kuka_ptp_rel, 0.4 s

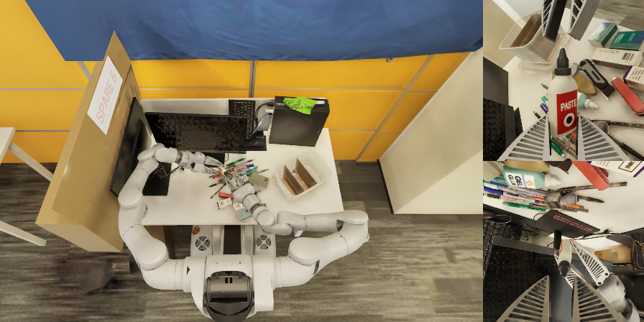R joints -23 -67 -112 -142 -123 -1 51, 495 -1 202, 81 47 -35, -52 85 -9, 30. L joints 20 41 86 -47 -19 -51 -52, 580 57 134, 7 -78 -63, -72 40 -57, 36. Camera -130 -25 1473, 49 -2 -87, -3 -100 1

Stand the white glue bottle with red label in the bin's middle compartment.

R: PTP_REL {A1 -0.51, A2 4.10, A3 0.77, A4 4.25, A5 1.48, A6 -0.22, A7 0.19}
R: GRIP(35.6)
L: GRIP(30.9)
